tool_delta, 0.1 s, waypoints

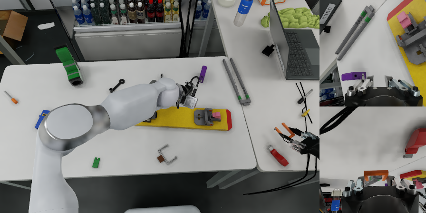R 525 840 326, -44 50 74, -86 0 -51, 48. L 160 831 510, 47 74 48, -32 65 -69, 26. Camera 896, 0 88 47, 100 0 0

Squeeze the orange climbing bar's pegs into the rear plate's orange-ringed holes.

R479518517490499495486 L499500500500500500499
